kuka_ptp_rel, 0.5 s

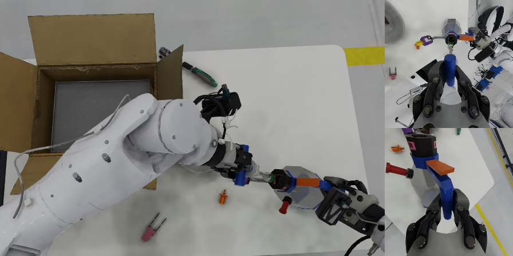R joints -81 1 58 -118 -54 5 -2, 355 -296 154, 65 45 -61, 74 -54 39, 17. L joints -3 -72 -21 -83 -18 41 -68, 392 -92 282, -15 -60 -78, -16 -77 62, 19. Camera 302 16 970, 24 -2 -97, -6 -100 0

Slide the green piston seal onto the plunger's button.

R: PTP_REL {A1 -0.03, A2 -0.28, A3 0.03, A4 0.15, A5 -0.21, A6 -0.09, A7 0.06}
R: GRIP(0.0)
L: PTP_REL {A1 1.64, A2 -2.82, A3 0.87, A4 3.37, A5 0.43, A6 -3.04, A7 1.57}
L: GRIP(0.0)
